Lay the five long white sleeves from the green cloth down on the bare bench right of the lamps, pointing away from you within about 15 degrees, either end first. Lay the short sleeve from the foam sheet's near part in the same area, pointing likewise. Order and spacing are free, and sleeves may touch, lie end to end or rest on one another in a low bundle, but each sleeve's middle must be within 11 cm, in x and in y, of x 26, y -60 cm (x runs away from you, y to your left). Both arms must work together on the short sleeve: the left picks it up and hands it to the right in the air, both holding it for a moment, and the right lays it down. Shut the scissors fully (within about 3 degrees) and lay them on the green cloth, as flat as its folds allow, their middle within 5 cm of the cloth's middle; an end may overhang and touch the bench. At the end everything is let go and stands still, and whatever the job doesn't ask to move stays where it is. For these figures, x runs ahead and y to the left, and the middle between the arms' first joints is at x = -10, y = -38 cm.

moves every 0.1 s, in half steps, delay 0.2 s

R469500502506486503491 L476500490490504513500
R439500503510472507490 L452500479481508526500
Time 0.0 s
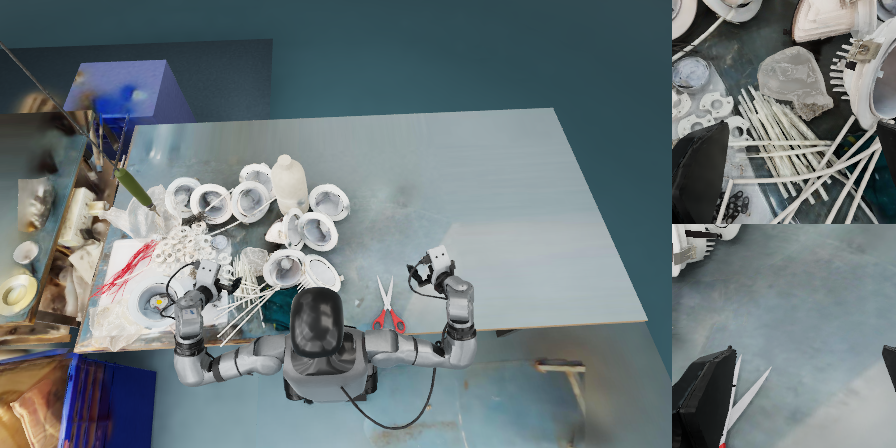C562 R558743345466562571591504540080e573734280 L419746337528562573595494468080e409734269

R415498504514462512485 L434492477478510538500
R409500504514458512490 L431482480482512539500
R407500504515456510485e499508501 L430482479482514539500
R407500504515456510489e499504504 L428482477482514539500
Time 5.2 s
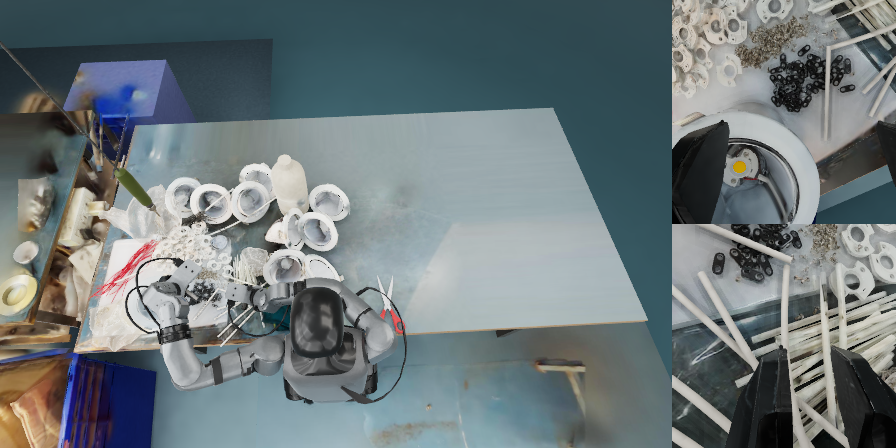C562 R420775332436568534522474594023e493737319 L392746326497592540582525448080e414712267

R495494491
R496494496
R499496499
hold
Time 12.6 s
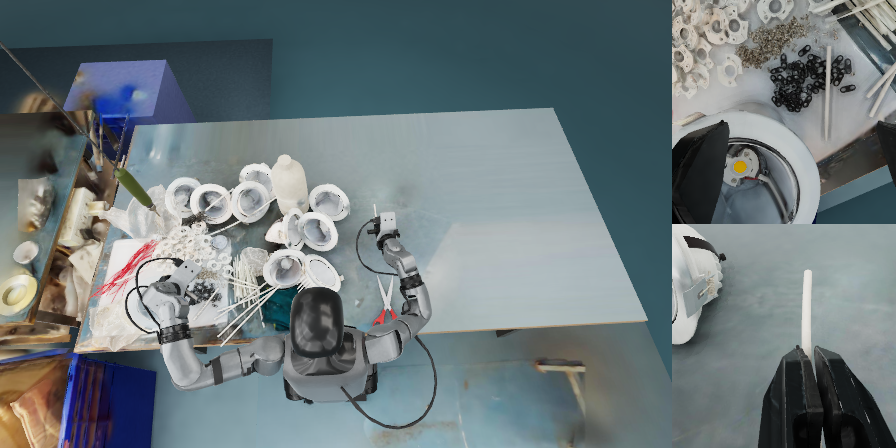C562 R534771394485549586599510512004e555753313 L392746326497592540582525448080e414712267

R555538528485530495497
R542530523489524494497
R525524517494514497497
R512524513497508497497
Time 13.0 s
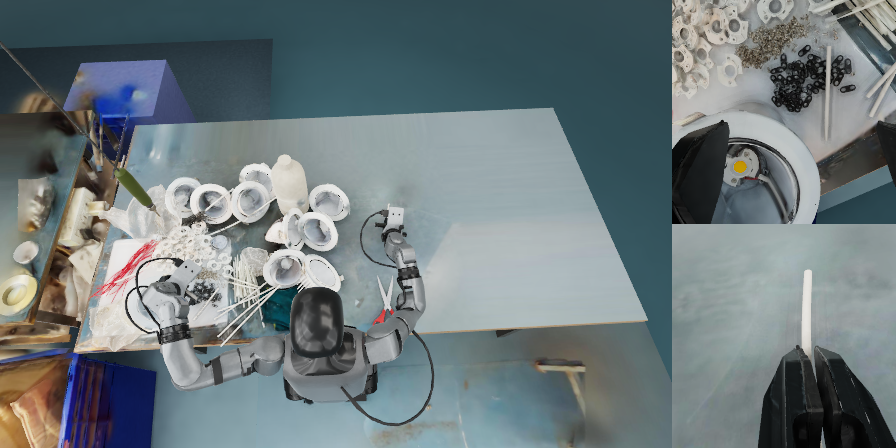C562 R544778399502558582599508491004e552752317 L392746326497592540582525448080e414712267

R504518510
R498512510
R497506511503500497497
R496506510
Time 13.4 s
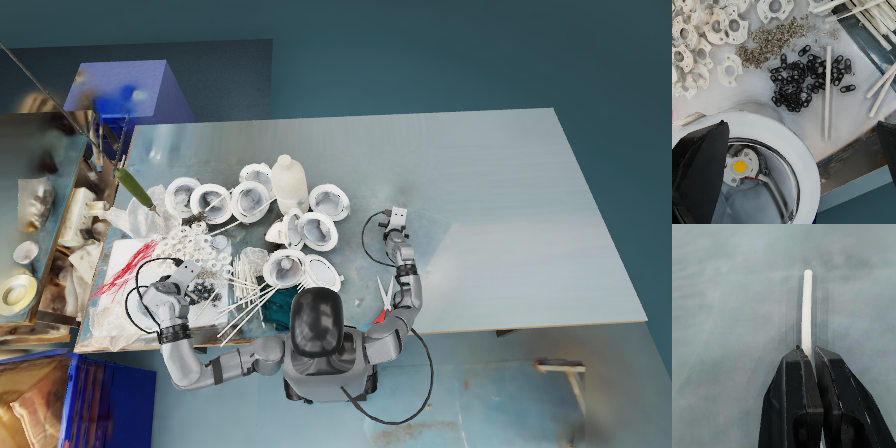C562 R547783400507560580599507486004e550753318 L392746326497592540582525448080e414712267

R496506510
R496504510504500499497
R496502510
R494498508
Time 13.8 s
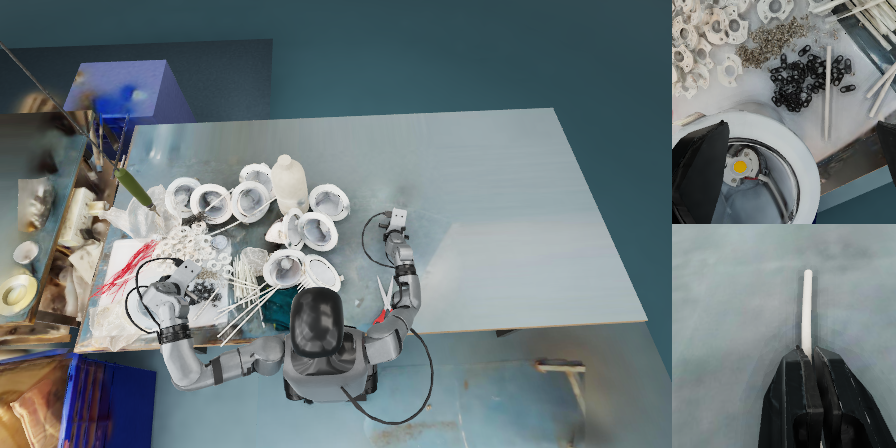C562 R548786400508560580599507485004e549753319 L392746326497592540582525448080e414712267

R491498505
R490498504
R490498504
R491498503
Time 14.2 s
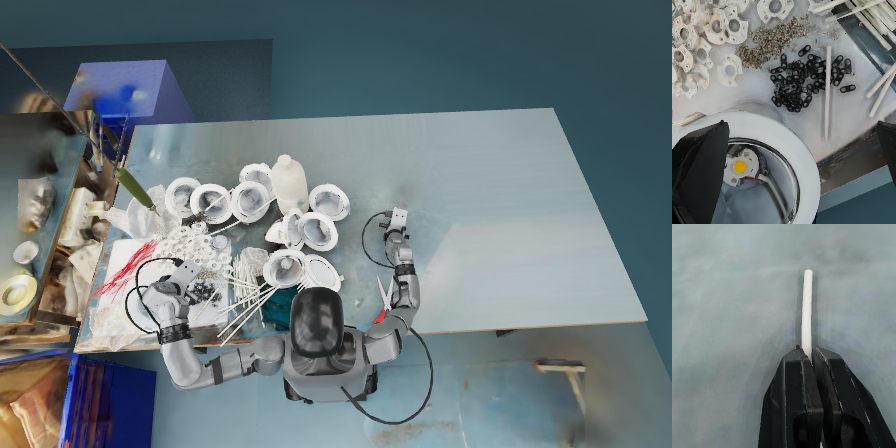C562 R549786401509559580598507484004e548753319 L392746326497592540582525448080e414712267

R491498503
R493498501
R494498500
R496498501
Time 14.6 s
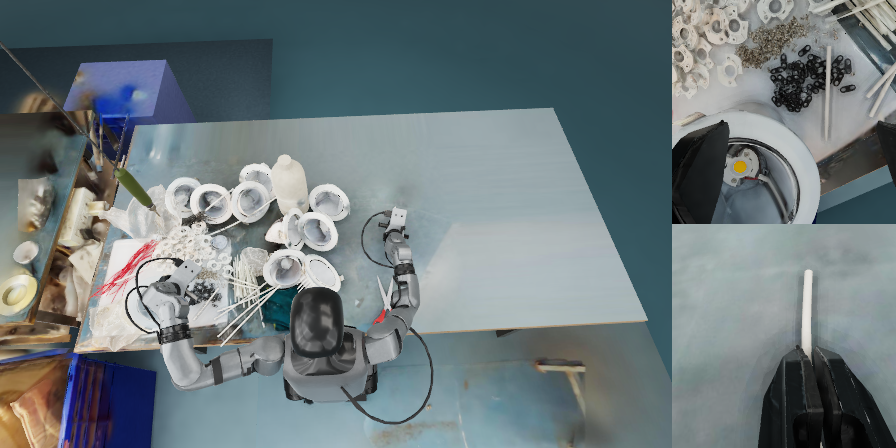C562 R548786401509559580599506485004e548753319 L392746326497592540582525448080e414712267

hold
hold
hold
hold
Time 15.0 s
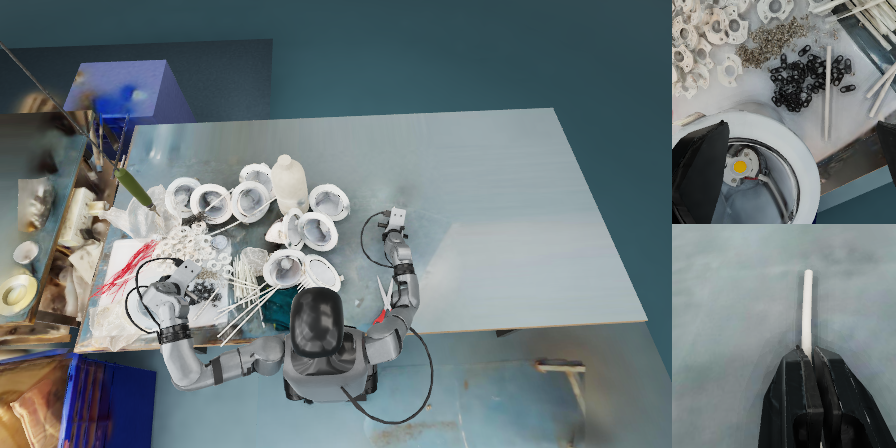C562 R547786401508559580599506485004e548753319 L392746326497592540582525448080e414712267

R500498500500500500521
R500496500500500500521
R501492501500500500514
R503488500
R490448490500494500500
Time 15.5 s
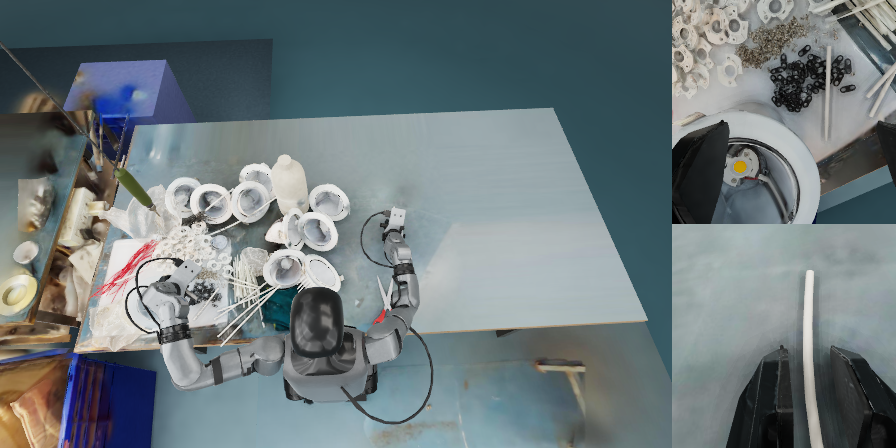C562 R547786401508559580599506486023e549753319 L392746326497592540582525448080e414712267

R481410480503488500500
R457406472507476502500
R441432468507468502500
R433454465507462502505
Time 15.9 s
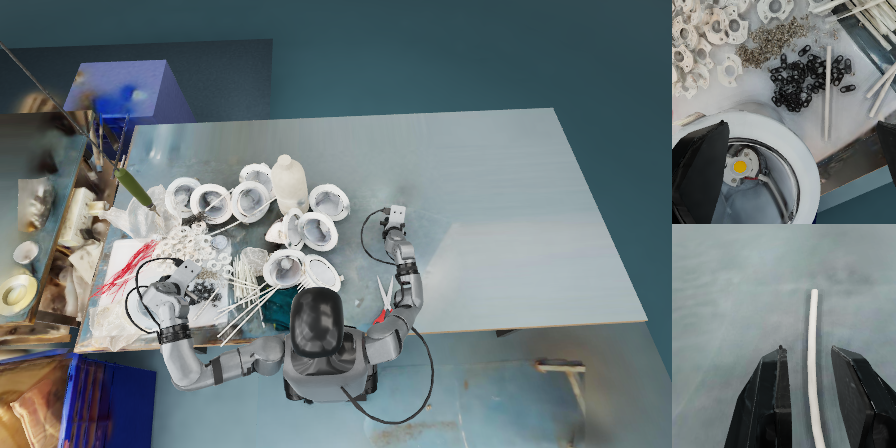C562 R544775399503558581600505493023e551751318 L392746326497592540582525448080e414712267

R434460463507462502505
R434458463508460500505
R431458463508460500500
R434460463508460500500
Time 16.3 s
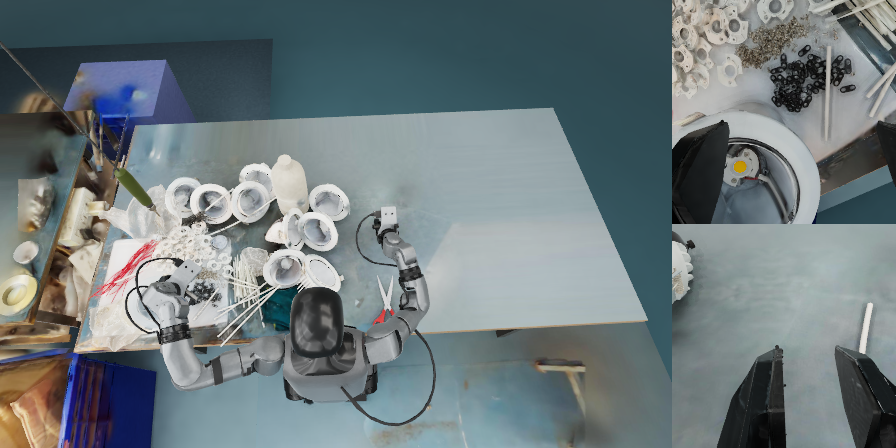C562 R531768393483555582598506517028e555750316 L392746326497592540582525448080e414712267

R433464462507460502500
R436464462506460500500
R434462463506460500500
R433462462506458500506
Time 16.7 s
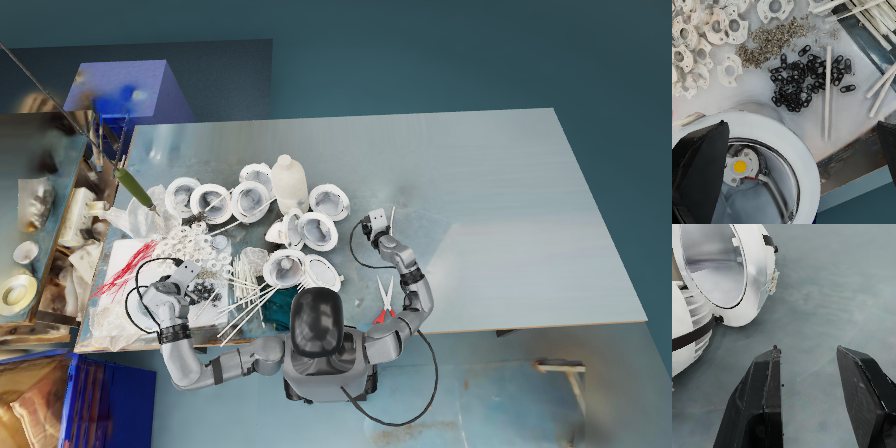C562 R519762387463552577591504540029e557748316 L392746326497592540582525448080e414712267

R436462462508458500506
R437466461507460499505e494488511
R436466462509460497500e491488514
R436468462509460495500
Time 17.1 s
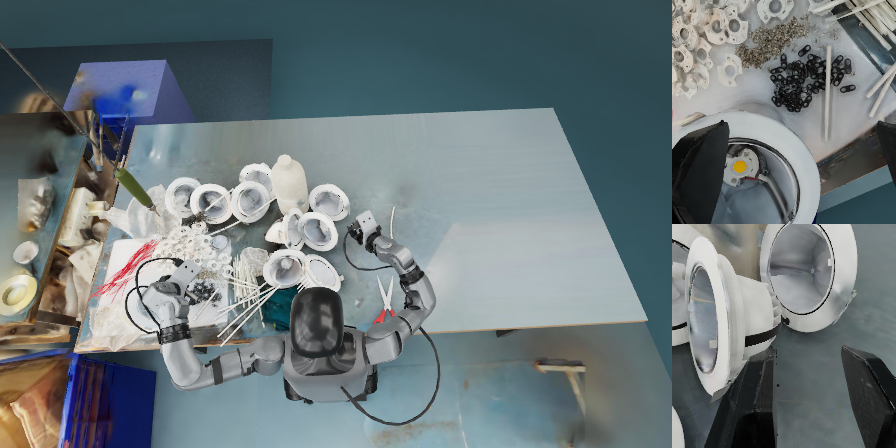C562 R506755380444549567577503563035e557744317 L392746326497592540582525448080e414712267

R437470461510460493500
R440478458509460492500
R440480458507460490500
R441482456509460489500
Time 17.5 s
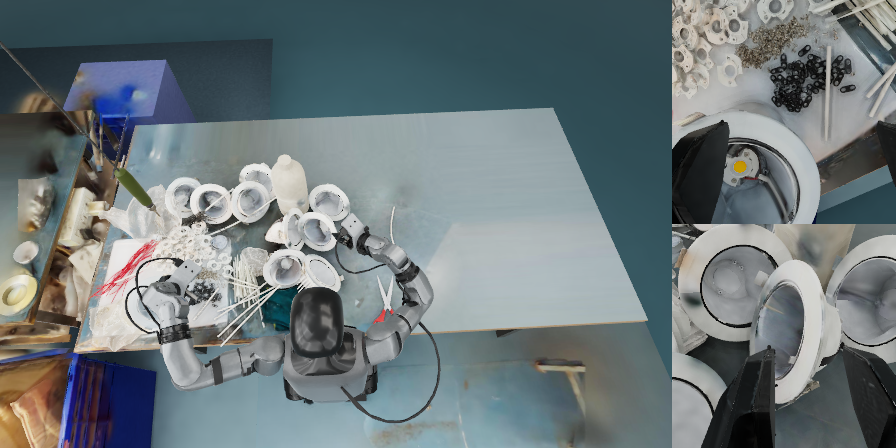C562 R494750373430548553558496581036e555741321 L392746326497592540582525448080e414712267

R439484456509460489500
R439490454510458487500
R440490455510458487500
R444492456512460486500
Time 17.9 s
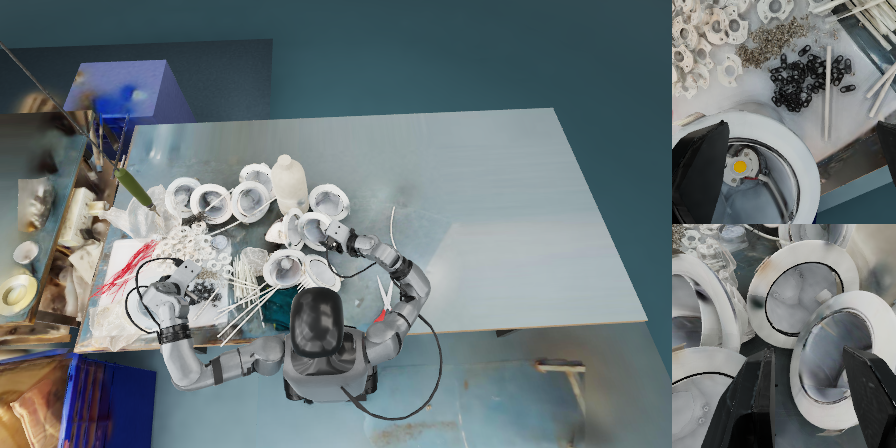C562 R482746364421551535534488593036e551737324 L392746326497592540582525448080e414712267

R447494456510460485500
R447498456512462483500
R446502455510462485500
R443506455509464483500
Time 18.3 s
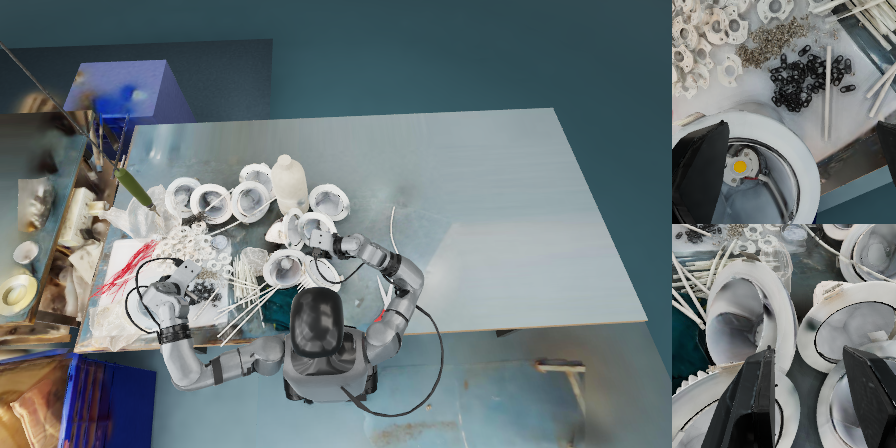C562 R472745354420557517506479598036e545732329 L392746326497592540582525448080e414712267

R443510455507464485500
R446514458506468486500
R444518459504470487500
R443522458502474487500
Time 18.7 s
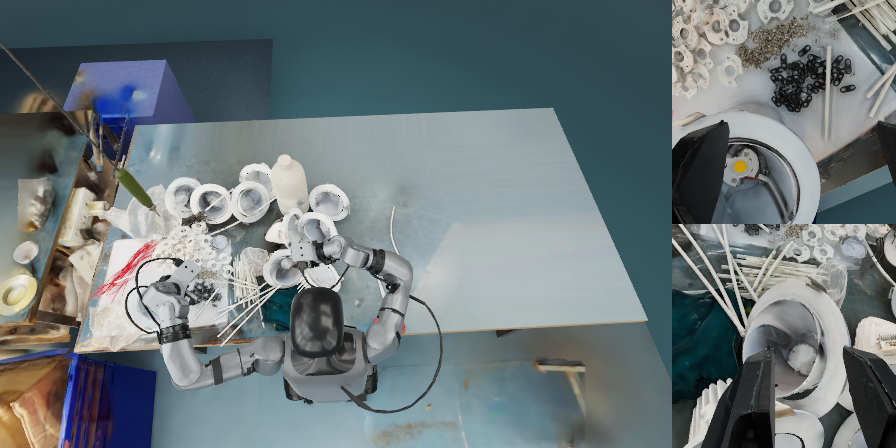C562 R461747345424565501479475595036e536727332 L392746326497592540582525448080e414712267

R443526461500478489500
R446528464499480490500
R447532465497484491500
R447536465496486493500
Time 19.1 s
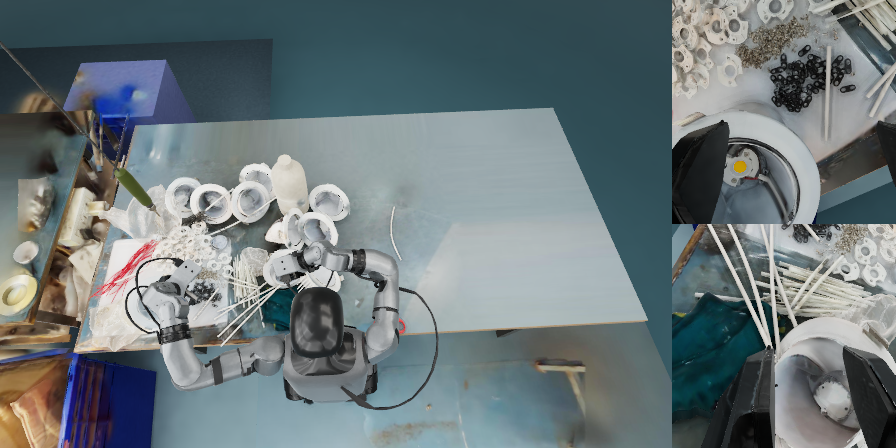C562 R451752335431571488461477589036e525726333 L392746326497592540582525448080e414712267

R447538465496488493500
R450538471494492494500
R447542468493494493500
R450542471492496494500
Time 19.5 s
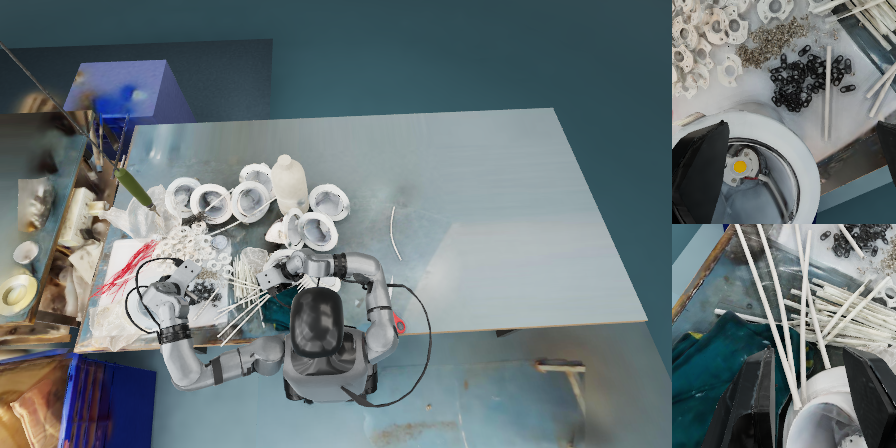C562 R442760326437575479450482585036e515728332 L392746326497592540582525448080e414712267

R451540472493496496500
R458536479493498496500
R464530482494498497500
R469522488496498499500
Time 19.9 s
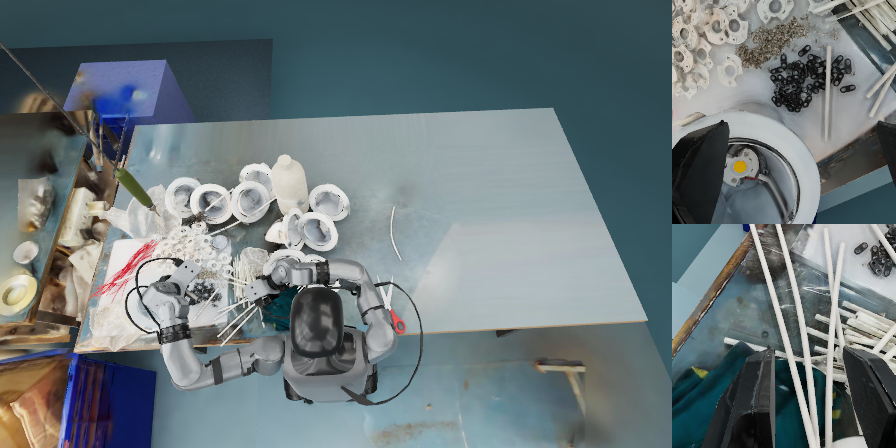C562 R433768319442577472446489583036e505731329 L392746326497592540582525448080e414712267

R475518494496500499500
R482510495
R486508497
R487506498497500500500
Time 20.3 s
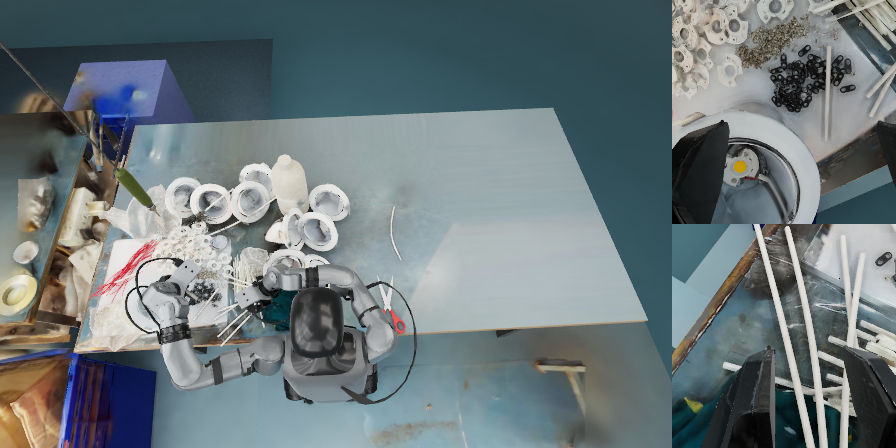C562 R429772317444577470444492582036e500732326 L392746326497592540582525448080e414712267

R486506494
R486506497
R487506498497500500500
R486508497
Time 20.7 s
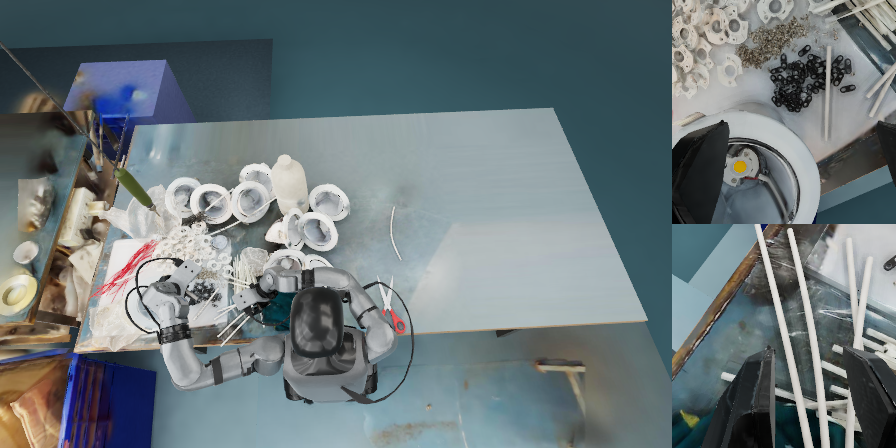C562 R428774315445578469443493582036e498733324 L392746326497592540582525448080e414712267

R490504498
R494500503
R497498503
R497498503
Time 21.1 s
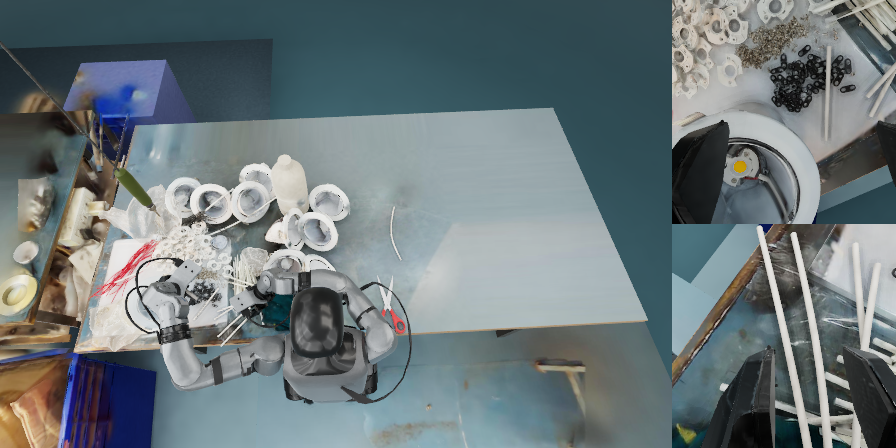C562 R426775314446578468442494581036e496733323 L392746326497592540582525448080e414712267

R497498503
R497498503
hold
hold
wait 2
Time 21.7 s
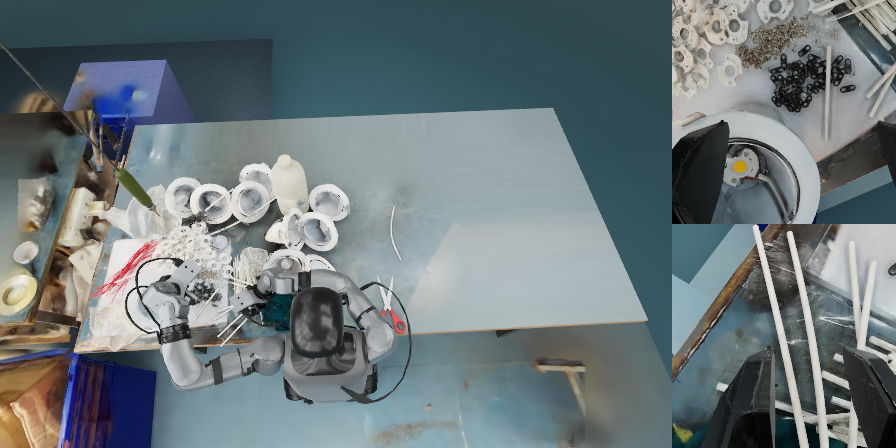C562 R426775315446578468443493582036e496734323 L392746326497592540582525448080e414712267

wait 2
R499518496
R496536493
R493546493
R493546498
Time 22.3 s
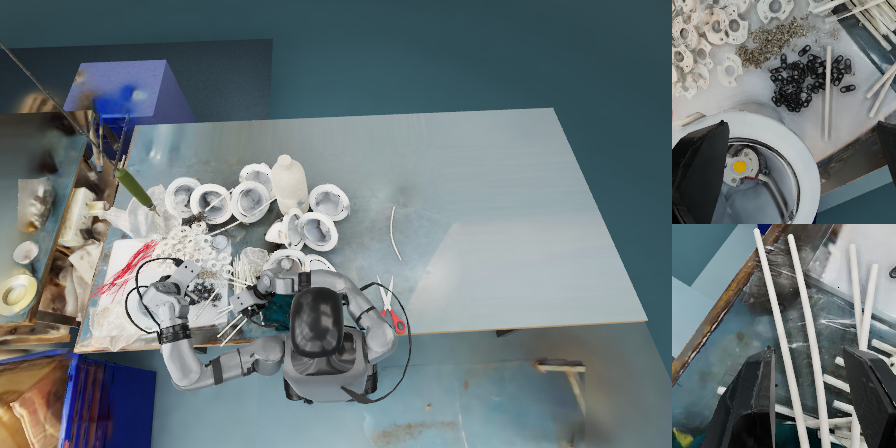C562 R425777314445577467442495582036e495735322 L392746326497592540582525448080e414712267

R494536503
R497528503
R500516503
R501510501
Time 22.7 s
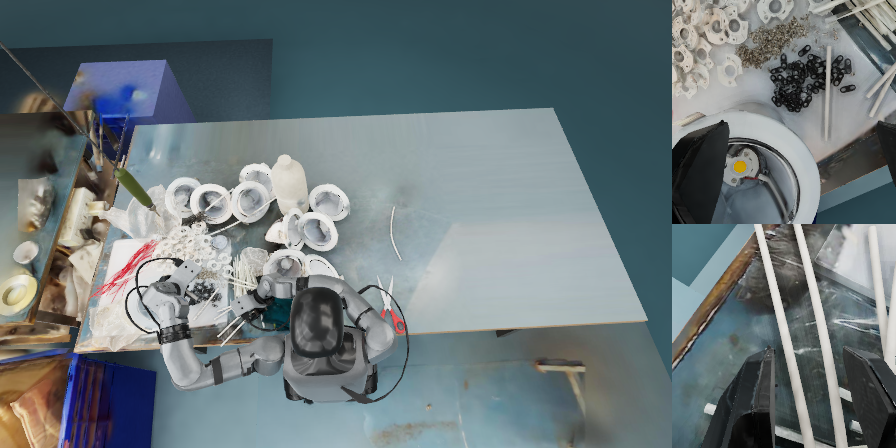C562 R424783313445577467443494582036e494738320 L392746326497592540582525448080e414712267

R500506500501500499464
R500504500501500499464
R500504500501500499478
R501502499
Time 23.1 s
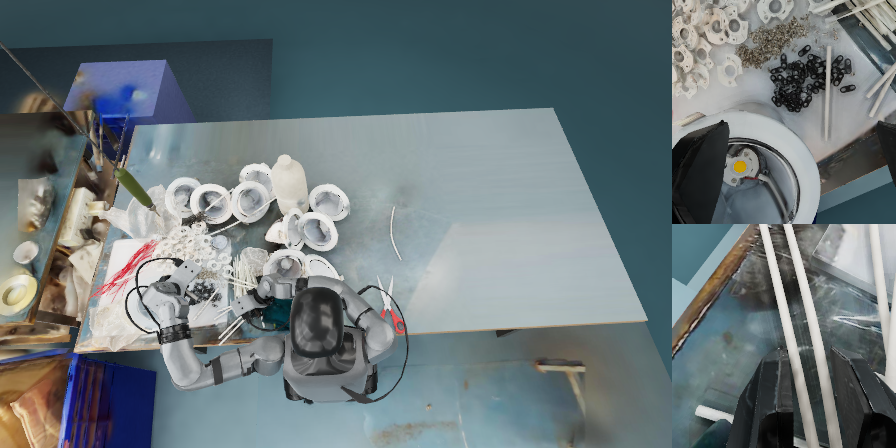C562 R424784313445577467443494582005e494739320 L392746326497592540582525448080e414712267

R500502497
hold
R497490489
R493478479
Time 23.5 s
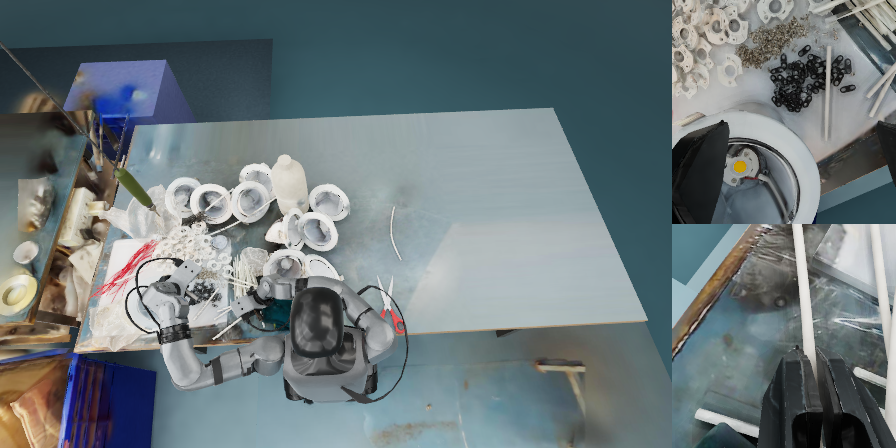C562 R424784313445577468443493582005e494738320 L392746326497592540582525448080e414712267

R499440479
R505406482
R506426492
R503464494
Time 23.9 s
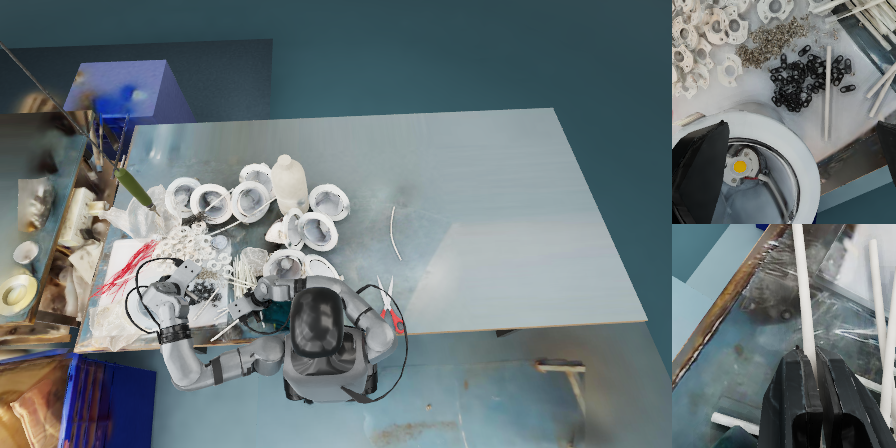C562 R424776311446578469442492581005e493736320 L392746326497592540582525448080e414712267

R500490494
R500492497
R499494499
R499494501
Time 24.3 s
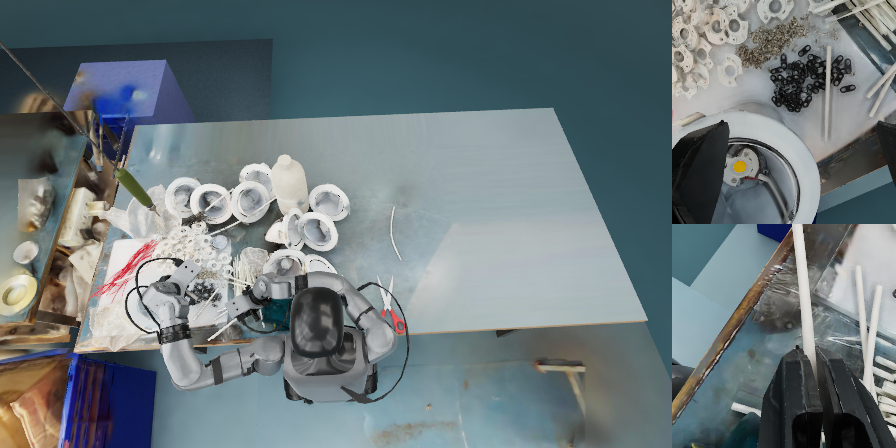C562 R424772310446578469443493582005e494732321 L392746326497592540582525448080e414712267

R499496501
hold
hold
hold
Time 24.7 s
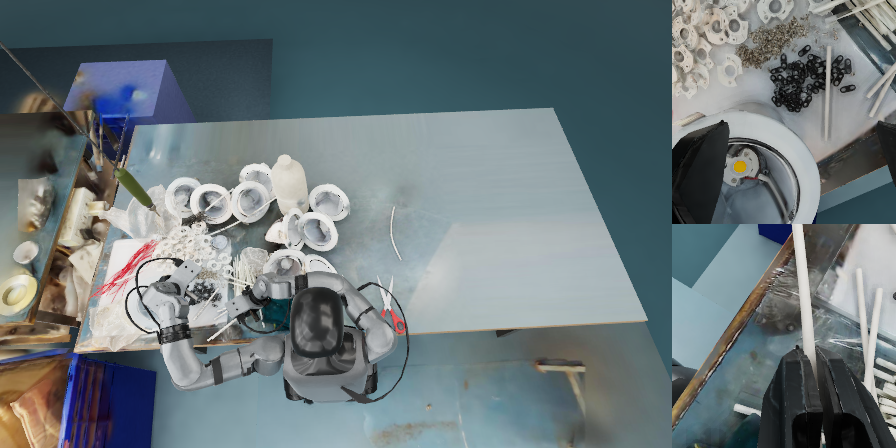C562 R424772310446578468443493582005e495732322 L392746326497592540582525448080e414712267

hold
R514476514499500504496
R528454529500500508496
R537438536500500511496
R538438525497496511496
R538436519497496511496
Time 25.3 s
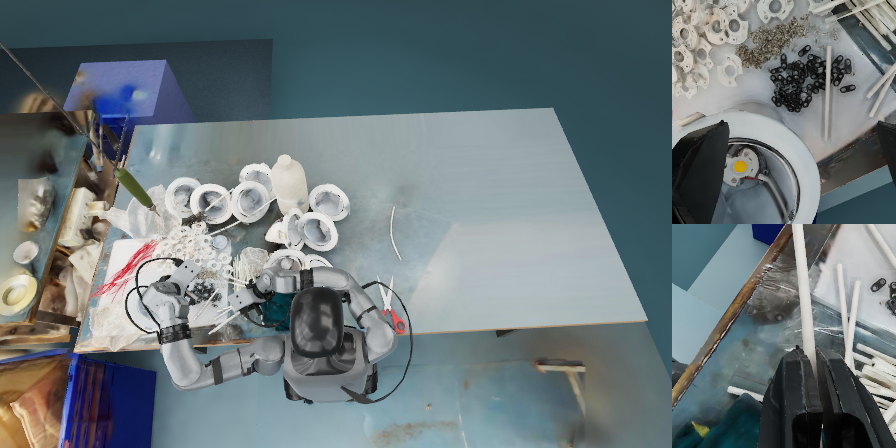C562 R428765316442575469444491583005e499730326 L392746326497592540582525448080e414712267

R538436528497498511496
R539436529498500513496
R540436531498500513496
R540436531498502513496
